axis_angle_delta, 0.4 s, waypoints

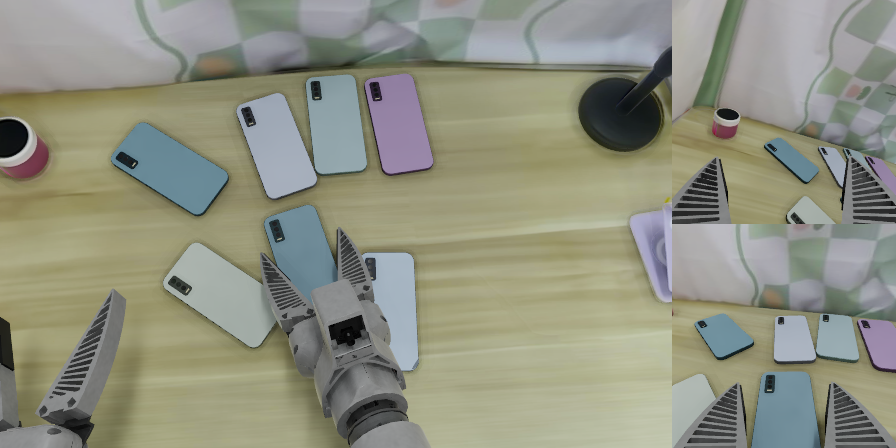R 458 28 54, 81 27 -52, 32 -95 0, 85. L 363 260 178, 94 0 -34, 12 -94 31, 119. Camera 255 13 773, 31 -3 -95, -2 -100 3

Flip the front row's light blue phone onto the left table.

right position: -0.1 -0.2 -4.1; rotation: -0.95 -0.26 -0.15 0.3; gripper: 8.7
